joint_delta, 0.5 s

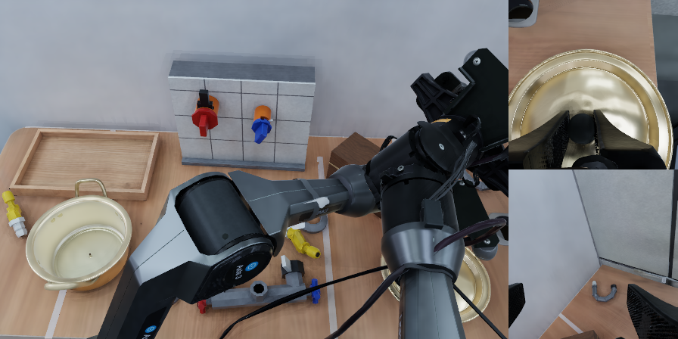R joints -9 58 -51 -59 41 87, 287 -301 314, 70 -62 -36, -72 -62 -32, 92. L joints -61 120 -91 -24 43 40, 218 -307 71, -1 -49 -87, -99 -8 6, 23. Camera -133 -41 702, 64 4 -77, 6 -100 0

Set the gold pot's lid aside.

L475565488435417625477
